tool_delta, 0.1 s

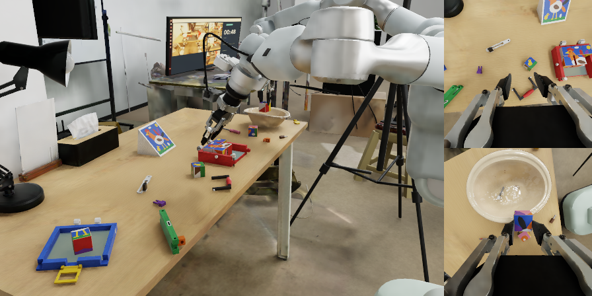R 184 357 1592, 6 100 5, 71 0 -70, 38. L -39 342 1033, -44 85 27, 46 -5 89, 46. Camera 484, 0 33 94, 100 0 0

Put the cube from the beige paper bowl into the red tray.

R470511487500499496490 L500500500500500500501
